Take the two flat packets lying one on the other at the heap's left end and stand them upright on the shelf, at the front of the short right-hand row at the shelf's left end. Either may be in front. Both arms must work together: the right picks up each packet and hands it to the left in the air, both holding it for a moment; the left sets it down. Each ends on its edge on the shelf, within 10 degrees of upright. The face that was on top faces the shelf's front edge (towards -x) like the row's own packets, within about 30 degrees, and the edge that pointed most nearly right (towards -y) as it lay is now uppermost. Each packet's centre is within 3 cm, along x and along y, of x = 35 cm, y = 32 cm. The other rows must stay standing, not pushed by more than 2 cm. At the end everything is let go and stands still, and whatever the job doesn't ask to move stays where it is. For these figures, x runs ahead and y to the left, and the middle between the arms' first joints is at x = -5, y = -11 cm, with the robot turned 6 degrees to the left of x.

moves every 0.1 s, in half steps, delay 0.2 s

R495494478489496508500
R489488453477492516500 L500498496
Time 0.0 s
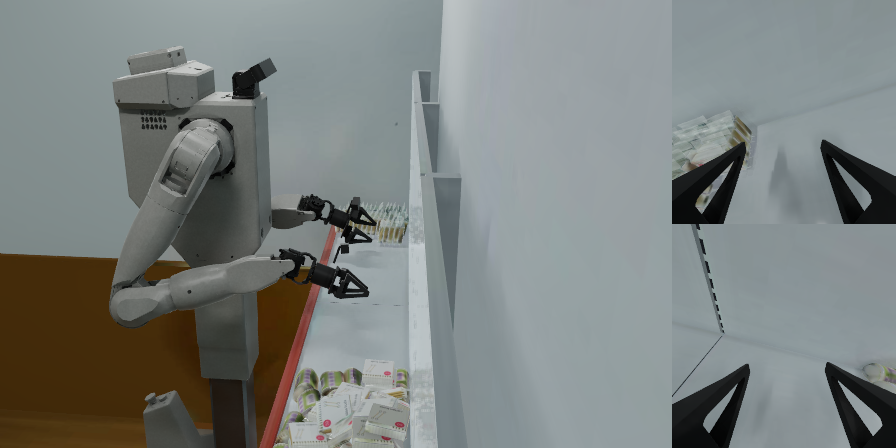C520 R523694641594533490500472404089e367702640 L533699765593537492479533408089e379701795

R491480436470490517500 L500498496
R492476434470490517500 L500498496
R493482441474488518500
R493482441474486518500
R493482437474486518500
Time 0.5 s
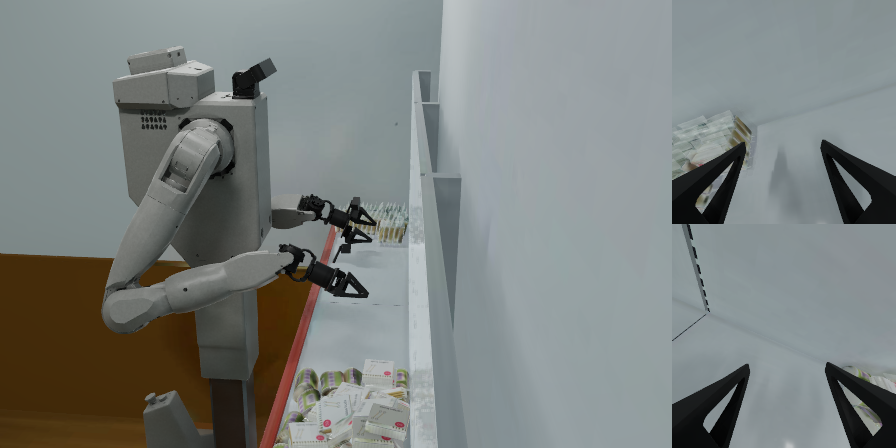C520 R520691630589545492514455412089e369697621 L533699765593537492479533408089e379701795

R493484437474486521500
R493486435474486523500
R493488435475484524500
R495486431475482526500
R495488427474482527500e520406397
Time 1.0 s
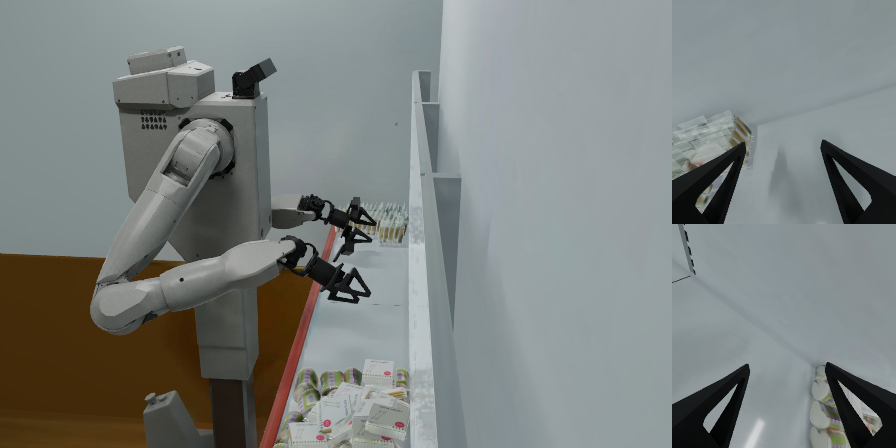C520 R519687617582556493532443424089e373683596 L533699765593537492479533408089e379701795

R496490425475480528500e522400402
R499486422475482526500e524396407
R499490427478480527495e524394416
R500492431480480528495e526398426
R503492428481480526494
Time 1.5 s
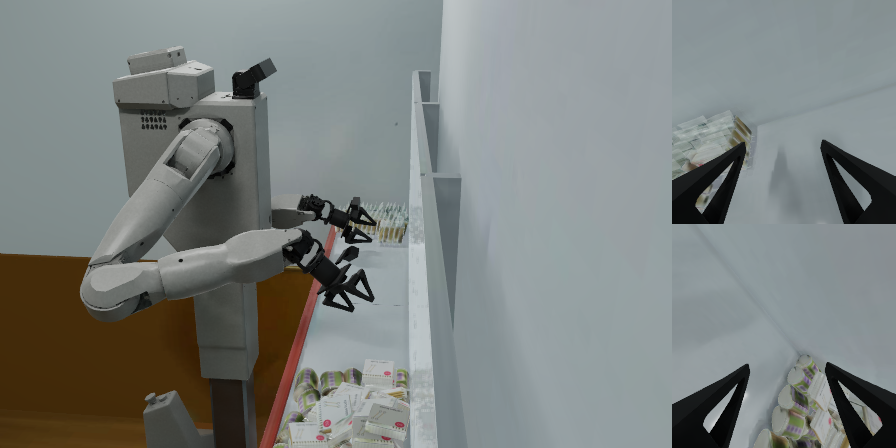C520 R518685602570572495555442440087e377663575 L533699765593537492479533408089e379701795

R504492431482480525500
R502496435486482524500
R503498437488482525500
R506498436488482525500
R509494434488482525500e540458477
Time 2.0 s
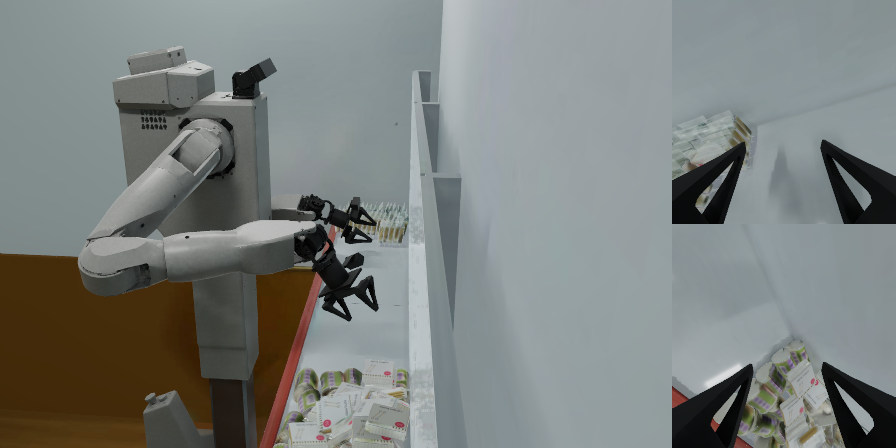C520 R518683586553585497576451458081e385644563 L533699765593537492479533408089e379701795

R511494434490482526500e544462481
R516486434491482523500
R518486433493482523500
R518488433495482524500
R518490435495484524500
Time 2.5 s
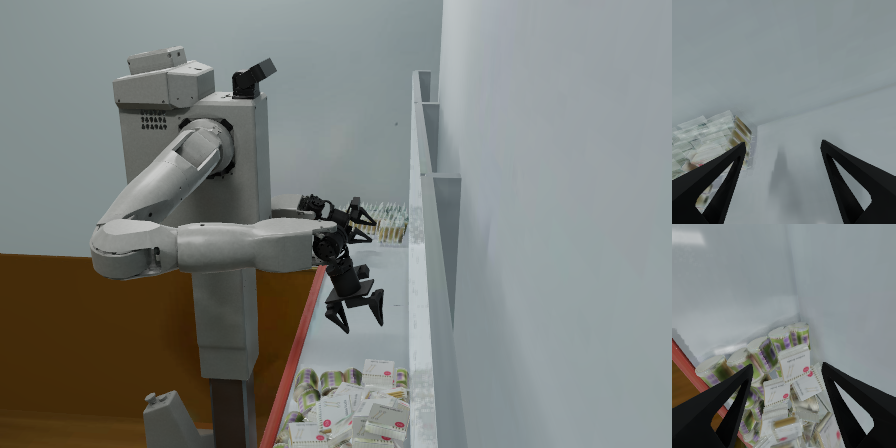C520 R519683571532595498592469476081e395631557 L533699765593537492479533408089e379701795

R517492437494484526500
R518508449497486521500
R521518461498490514500
R514526471497494512500
R508516484497496507500
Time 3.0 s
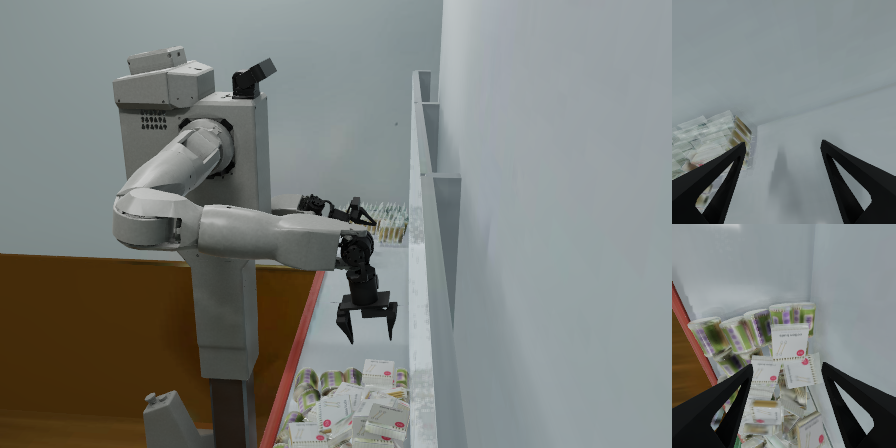C520 R523684558513599500598487489081e407615554 L533699765593537492479533408089e379701795

R507514494
R507518499
R504520500
R504518497e515476501
R505514498e515474501
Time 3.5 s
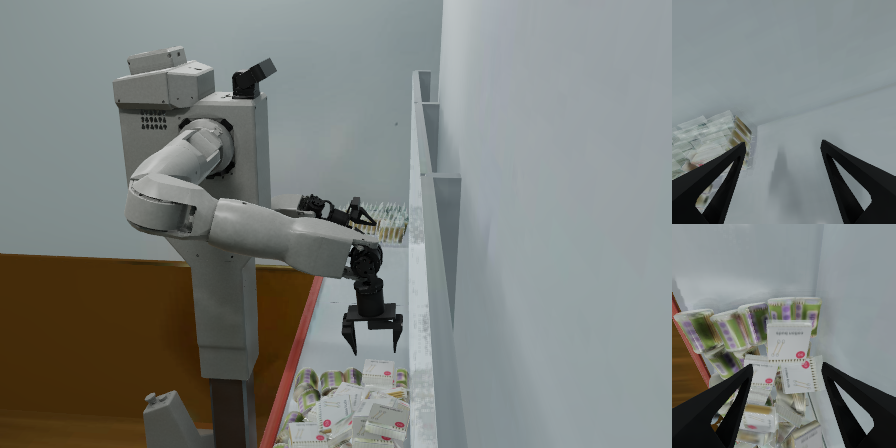C520 R523690556510600499599490491081e413608553 L533699765593537492479533408089e379701795

R512502497
R521492497
R514498498
R504502500
hold
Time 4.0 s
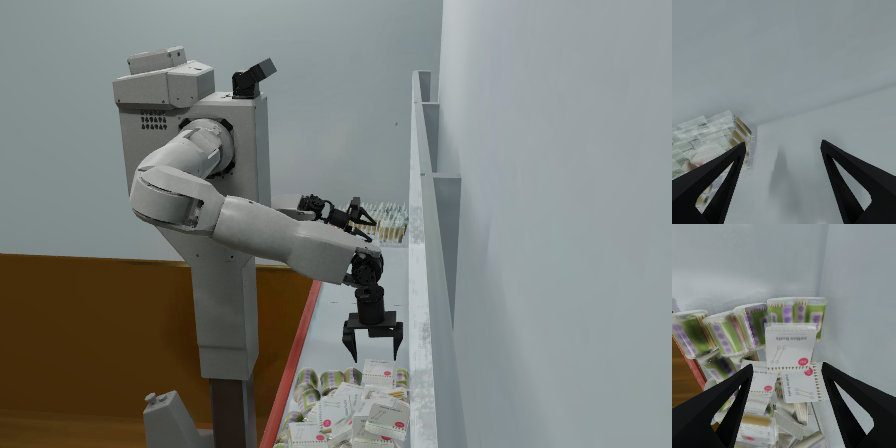C520 R525692556510599499599490491081e416605554 L533699765593537492479533408089e379701795

hold
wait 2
R505508504501506498500
R506516507503510499500
R504522506501510503500
R505520504499508502500
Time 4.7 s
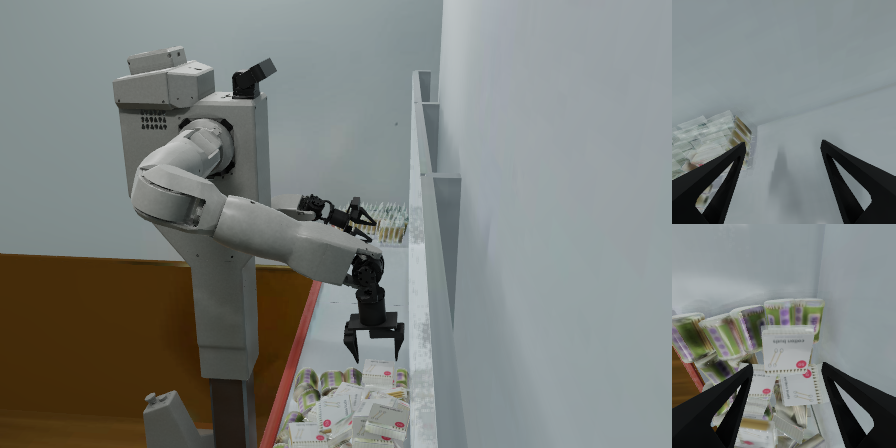C520 R524695557510599500599490487081e417604554 L533699765593537492479533408089e379701795

R505510503
R502508501e516472503
R503512499e520470505
R508500497
R515496501
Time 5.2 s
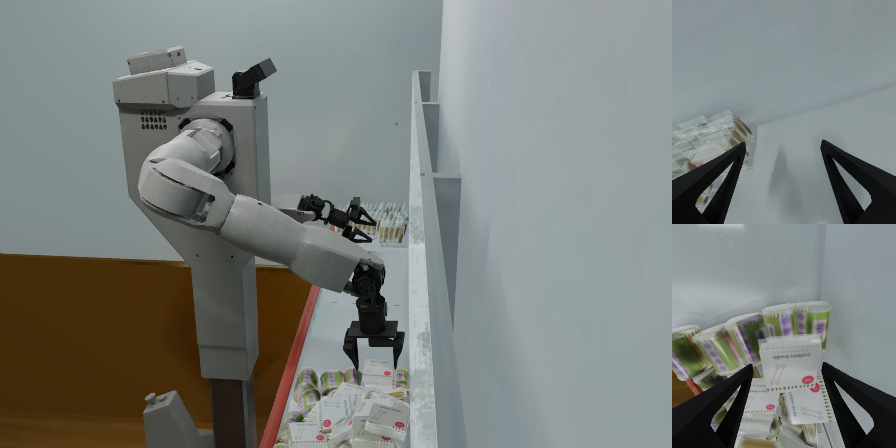C520 R523701557508600500598492483081e421601554 L533699765593537492479533408089e379701795

R506510501
R501516498e518480504
R498510499e514482504
hold
R511488501
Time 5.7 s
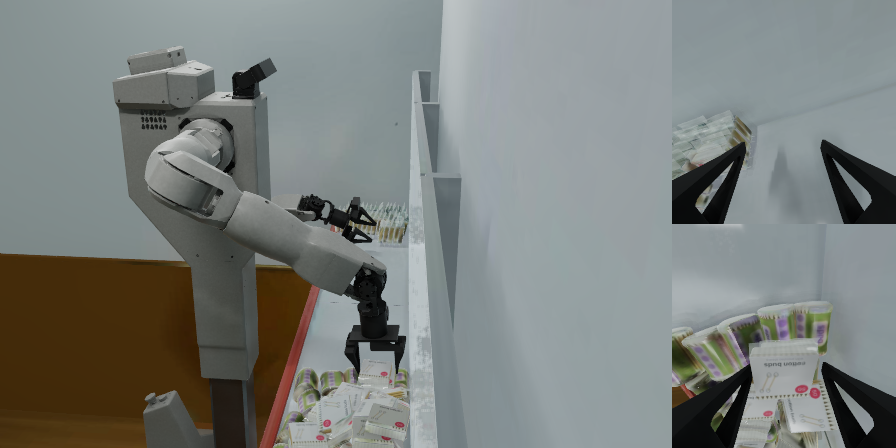C520 R524704557508600500598492483081e424598555 L533699765593537492479533408089e379701795

R506492501
R503496499
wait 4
R496498500
R490496502
R495496502499500497495
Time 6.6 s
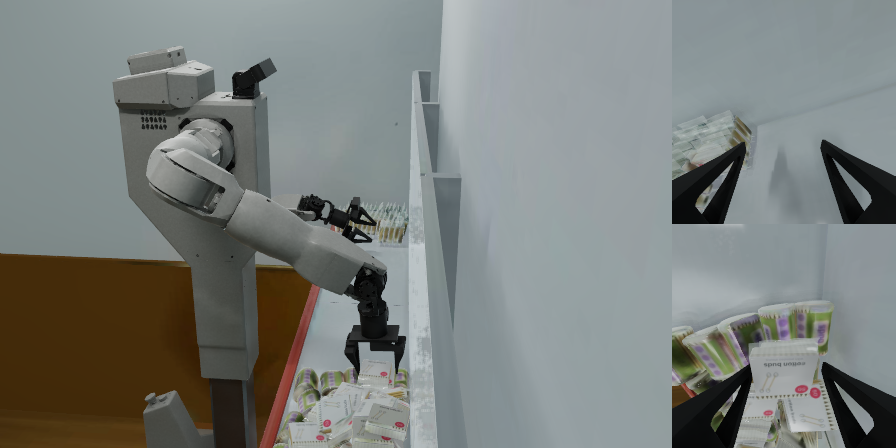C520 R525701557509600499598491483081e424597555 L533699765593537492479533408089e379701795

R495500502500500500495
R496504498e502496501
R496504498
hold
hold
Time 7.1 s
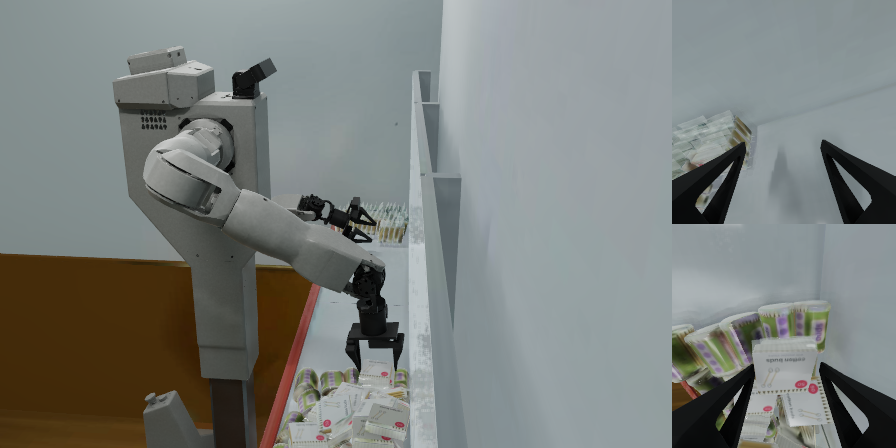C520 R525701557510600499598490484076e423597555 L533699765593537492479533408089e379701795

R498502499500500500495
R500502500500500500495
R500500500500500500492
R500500500502500501492
R500500500500500500492
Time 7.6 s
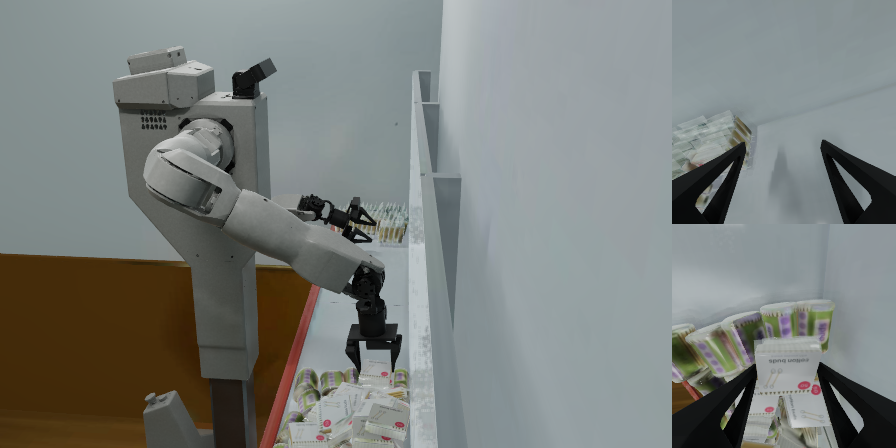C520 R525701557510600499598490484068e423597555 L533699765593537492479533408089e379701795

R499502502500500500492
R500498500500500500495
R501498498500500500495
R497470501500500500506
R491450505
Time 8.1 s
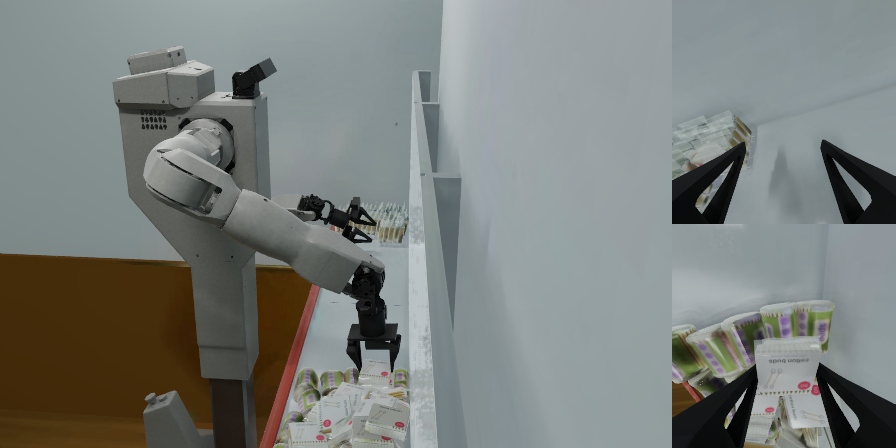C520 R525701557510600499598490484066e422597555 L533699765593537492479533408089e379701795

R500448504
R503452512503502493500
R499462517505504494500
R495468520507504494500
R497466521507504494500
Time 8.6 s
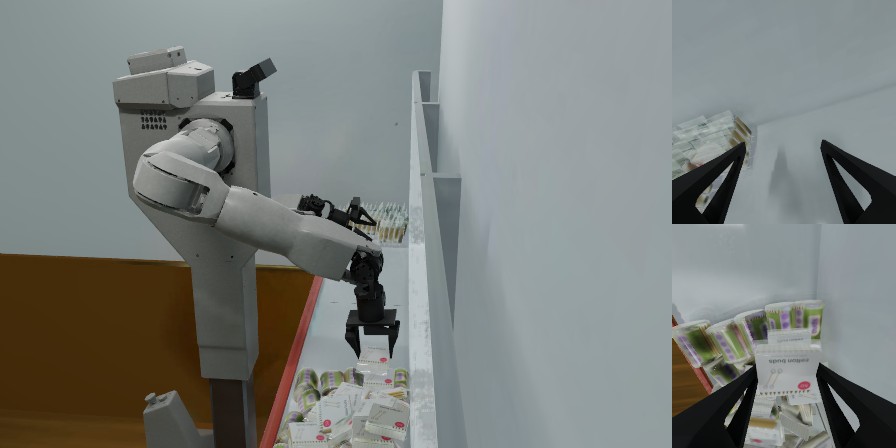C520 R523691559510599500598490483066e416600554 L533699765593537492479533408089e379701795

R500468518505504494500
R505476522505504494500
R506486525508504493500e474582503
R501490529510504494500e472602509
R492506536514508493500e466616515
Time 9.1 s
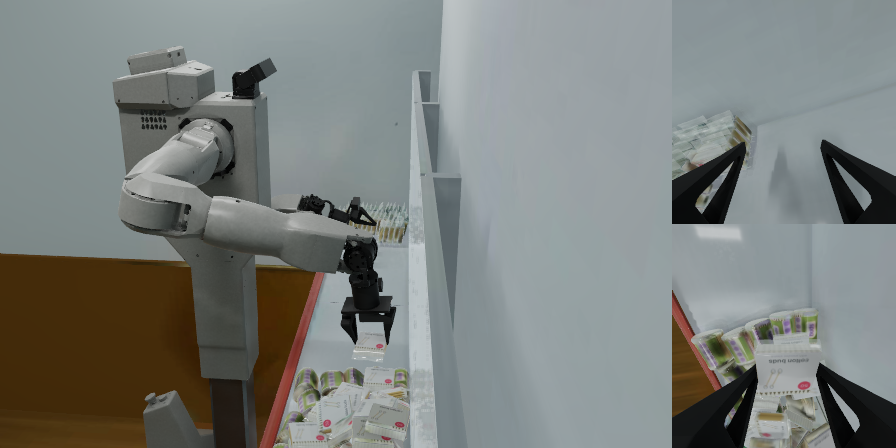C520 R523684563514599504597487480066e408613554 L533699765593537492479533408089e379701795

R487508545517510493500e467606518
R497500534512506493500e479564512
R493500543514508493500
R490494562520512492500
R495494548518508491500 Le499502488
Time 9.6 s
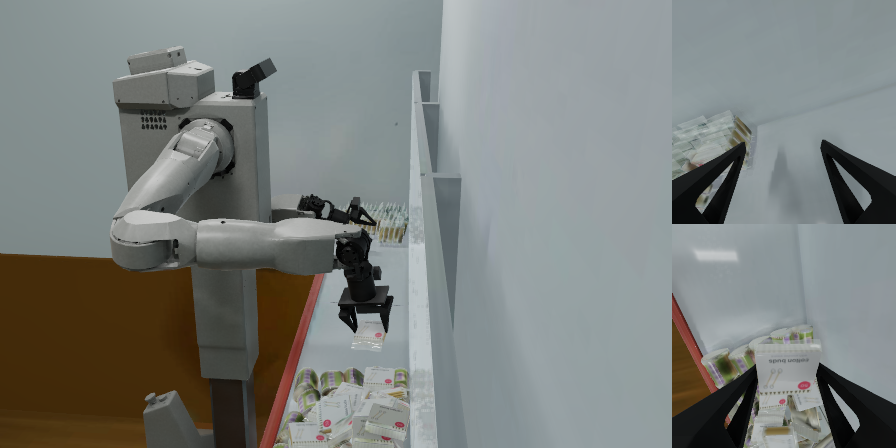C520 R522684571520597512595484474066e403630556 L533699765593537492479533408089e379701795

R491502551519508493500 Le499502488
R489500561523514493500
R495492548517508493500
R495496553519508493500
R497488558521514492500
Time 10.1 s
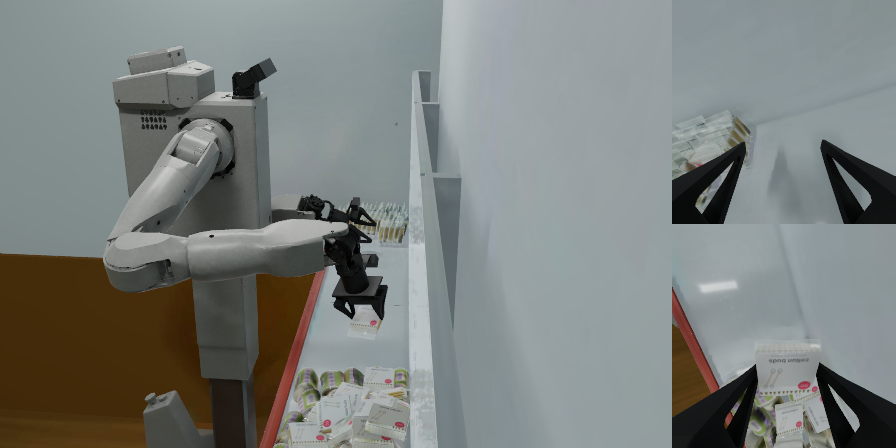C520 R520681586529592526591482462066e398644561 L533699765593537492479533408089e379702794

R497490547517508493500
R496494551519508493500
R501488558523514493500
R500488547518508495500
R498490550518508495500
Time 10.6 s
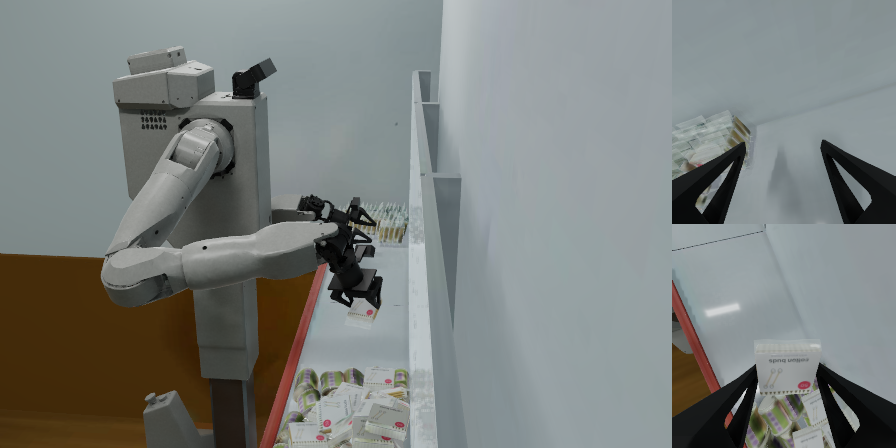C520 R520679597537586536585484450066e395654566 L533699765593537492478533408089e379702794

R500486560522514495500
R501486549520508496500
R500488551520506496500
R502486556524512496500
R501486545518510495500
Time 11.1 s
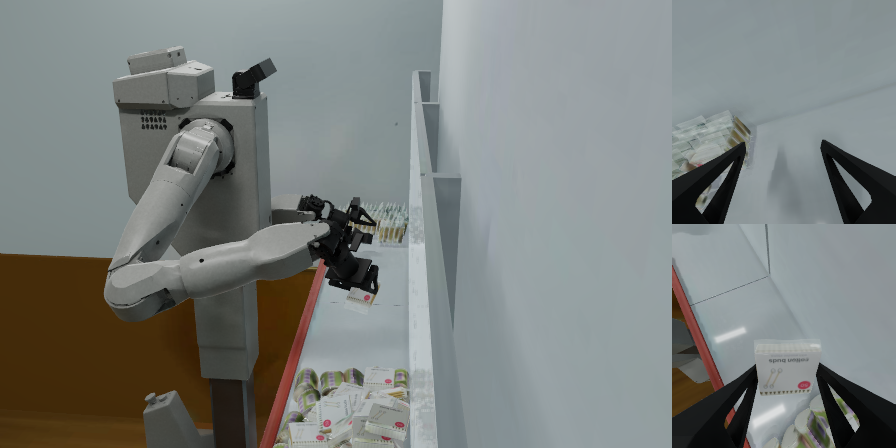C520 R519677609542579546581491442066e393666573 L533699765593537492479533408089e378701794

R499488553520508496500 L493488483493506492500
R504484562524512496500e499542535 L485476466486514482500e469490490
R504482575532514498500e502554547 L475474459485516480492
R499484581531510499500 L472476460484516482492
R504482575531512499500 L475474459484516482491
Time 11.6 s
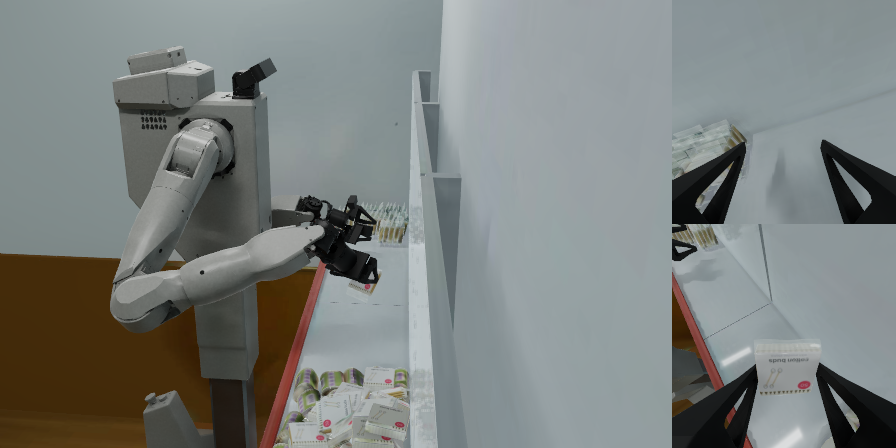C520 R520673624549567556574501433066e393677581 L531695760595526483475530408086e375700793

R506478576531512499500 L478472458483516481500
R507478579533512500500e495504506 L476472458483516481493
R501480576530510503500 L476474458484518482500
R501484572529508505500 L476476458484518482493
R503484572529506505500 L478474458485516480500
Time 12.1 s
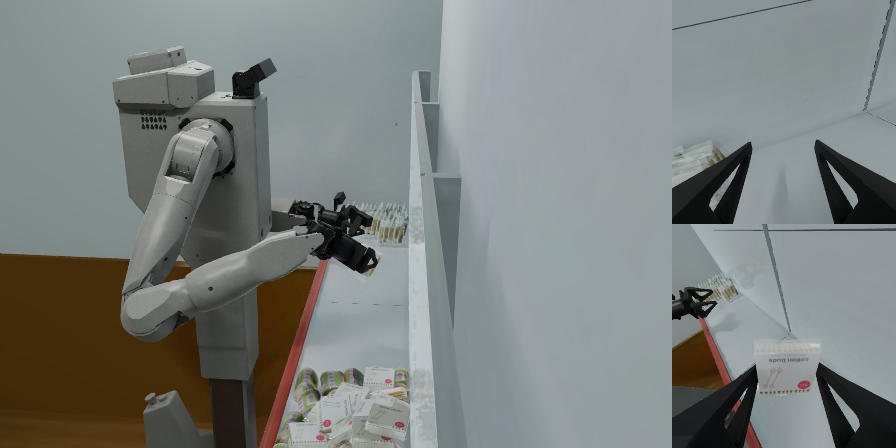C520 R522668642557550566565521427066e394686591 L525687750594505466466522409072e369697793

R507482574531508506500e510522525 L477476460485516480493
R508478572531508504500e513528533 L477476460484516482500
R508476572531506504500 L477476460484516482494
R510476571531506504500 L477474460484518482500
R510476576532506507500e521546563 L479474461484518482493
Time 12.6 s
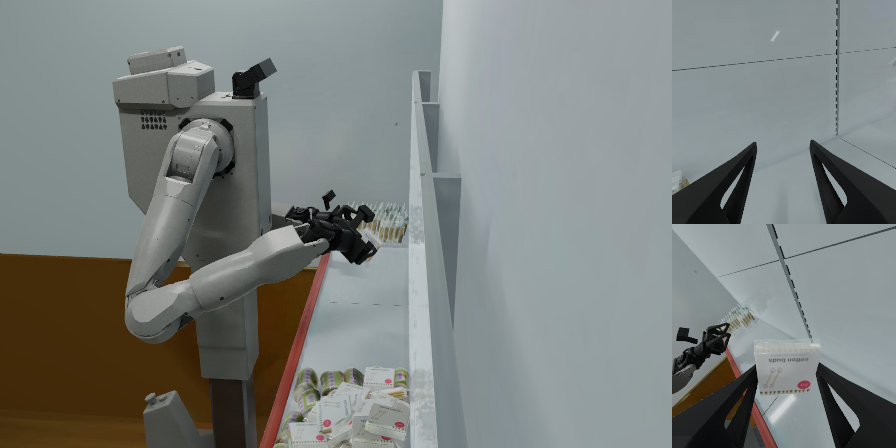C520 R523665660559535572559543431066e396691596 L520679740587482454457517411061e368697793

R510474576532506507500e521536554 L480474462485516480495
R511474570531504508500 L481472460483516479493
R515474567531504508500 L481472460483516479500
R514474573534504507500e524528551 L488466456485516480493
R513478575533502509500e521514530 L493462450485516480500
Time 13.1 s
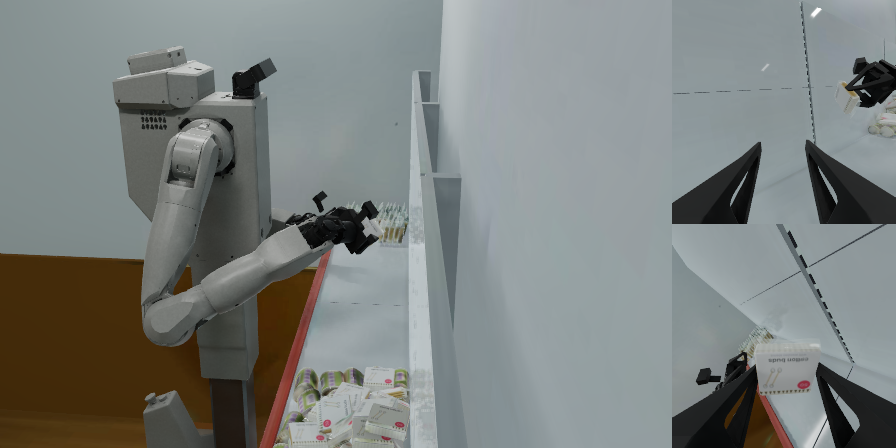C520 R526661677561520577551564443066e400701612 L514672729574461446446513417050e371698792

R516480563529502509500 L517458455489510486500
R520476560529502509500 L536462462495504496500
R511482543522500506500e521500499 L528474478
R508484539517500506500e521490475 L512488493
R513490528514502507500e524488469
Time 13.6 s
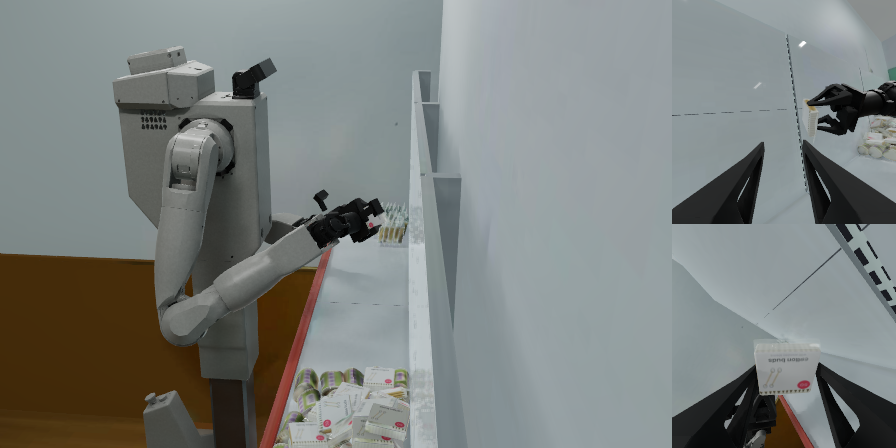C520 R528656696560505580544582462066e405706623 L517663720565450443441513420045e379703789

R514486531515500505500
R506492525509498504500
R506490520509500504500
R508492521511500505500e515496492
R508490521512500503500e517496488
